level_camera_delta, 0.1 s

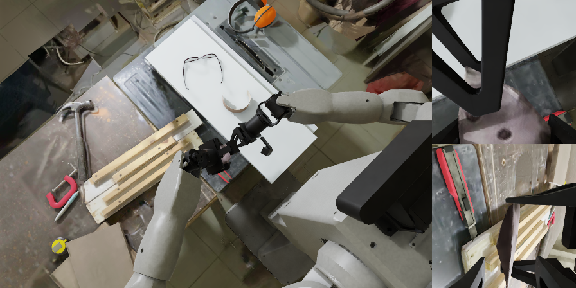R 60 1003 191, -66 54 -52, -47 -84 -28, 40. L 29 1023 164, 52 82 23, 35 4 -93, 67. Camera 1152, 0 98 19, 100 0 0

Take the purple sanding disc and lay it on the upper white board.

R496505493499500500501 L500500500500500500459
